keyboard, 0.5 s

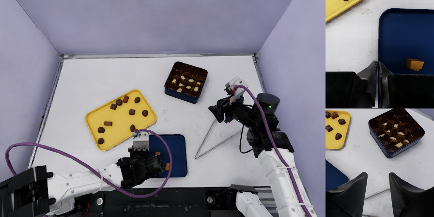R 191 594 303, -55 39 74, 80 0 60, 39. L -94 774 156, 0 72 70, 100 -1 2, 2. Camera 803, -1 90 44, 100 1 0

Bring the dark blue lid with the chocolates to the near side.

L> x2
